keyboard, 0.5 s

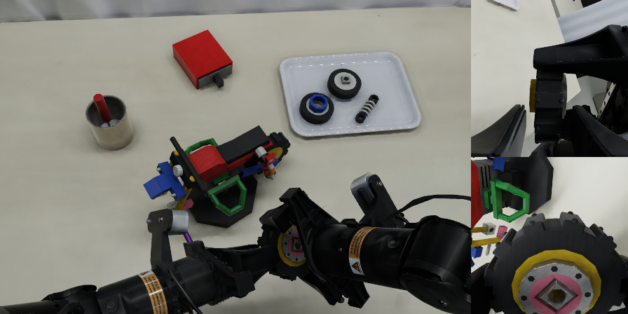R 92 560 173, -47 82 32, 56 56 -61, 87. L 49 544 154, 86 31 41, 45 -84 -31, 37. Camera 737, 3 88 47, 100 -4 0

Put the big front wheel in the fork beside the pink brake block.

R> s1 x40 L> d6 f2 w3 x37
